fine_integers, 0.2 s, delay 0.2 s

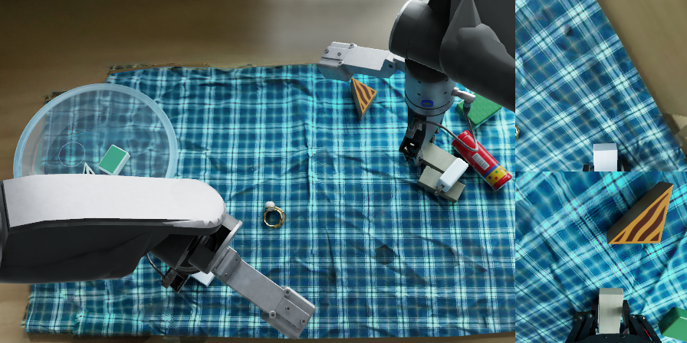R 471 -212 17, -10 -14 -98, 79 -61 1, 27. L 334 114 18, 11 14 -98, -80 60 0, 41. Camera 146 -8 865, 34 3 -94, -6 -100 -5
47134,-21179,1728,27407,13377,-2397,2710,33418,11387,1789,-13385,26612,1183,4093

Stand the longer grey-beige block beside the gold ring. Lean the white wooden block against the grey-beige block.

47190,-21201,1724,27392,13376,-2417,1598,33476,11381,1645,-13341,26658,1175,1564
